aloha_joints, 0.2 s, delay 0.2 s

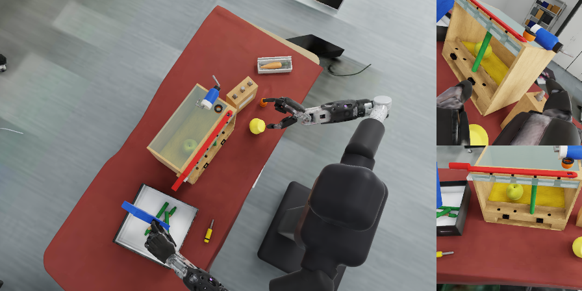R joints 12 -61 13 -126 -12 11 -35, 329 -264 205, 86 49 -17, 51 -73 46, 85, tips 20 -15 139, 25 93 144, 4 36 87, -12 31 84, -31 30 83. L joints -42 45 -30 -59 -26 -11 17, 535 284 168, 68 -60 -41, 47 -7 88, 13, tips 14 25 139, 12 62 144, 15 37 84, 30 31 80, 47 27 75. Camera 324 192 1409, 10 -21 -97, -91 -42 0
[-0.742, 0.777, -0.532, -1.026, -0.455, -0.197, 0.301, 0.13, 0.014, 0.025, 0.139, 0.012, 0.062, 0.144, 0.015, 0.037, 0.084, 0.030, 0.031, 0.080, 0.047, 0.027, 0.075, 0.205, -1.071, 0.220, -2.191, -0.205, 0.190, -0.611, 0.83, 0.020, -0.015, 0.139, 0.025, 0.093, 0.144, 0.004, 0.036, 0.087, -0.012, 0.031, 0.084, -0.031, 0.030, 0.083]

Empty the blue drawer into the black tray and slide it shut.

[-0.624, 0.693, -0.351, -1.012, -0.192, -0.150, 0.367, 0.00, 0.014, 0.025, 0.139, 0.012, 0.062, 0.144, 0.015, 0.037, 0.084, 0.030, 0.031, 0.080, 0.047, 0.027, 0.075, 0.205, -1.071, 0.220, -2.191, -0.205, 0.190, -0.611, 0.86, 0.020, -0.015, 0.139, 0.025, 0.093, 0.144, 0.004, 0.036, 0.087, -0.012, 0.031, 0.084, -0.031, 0.030, 0.083]
